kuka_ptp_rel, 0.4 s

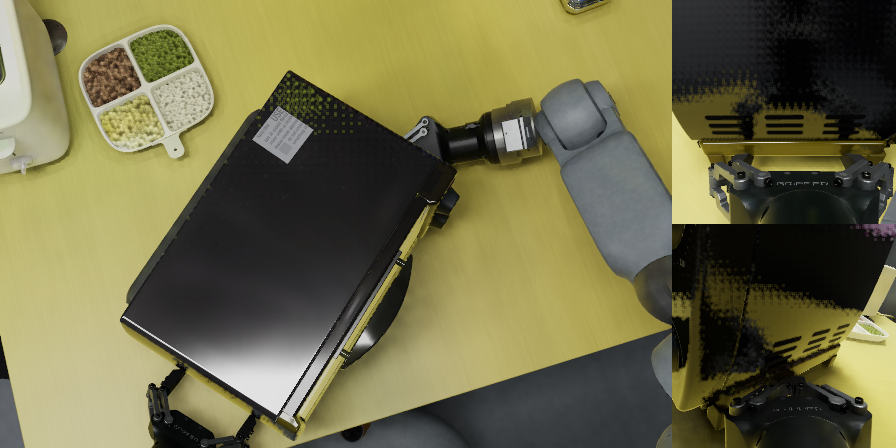R joints -24 70 -30 41 23 38 -70, 483 20 6, -14 93 -35, 93 25 28, 0. L joints 141 -69 -35 -123 -5 -5 12, 180 178 14, 73 -39 -56, -48 -88 0, 101. Camera 148 35 1146, 21 1 -98, 6 -100 0

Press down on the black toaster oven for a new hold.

R: PTP_REL {A1 0.28, A2 0.60, A3 -0.44, A4 -1.68, A5 -0.02, A6 0.68, A7 -0.03}
L: PTP_REL {A1 0.03, A2 0.03, A3 -0.12, A4 -0.07, A5 0.02, A6 0.34, A7 0.04}
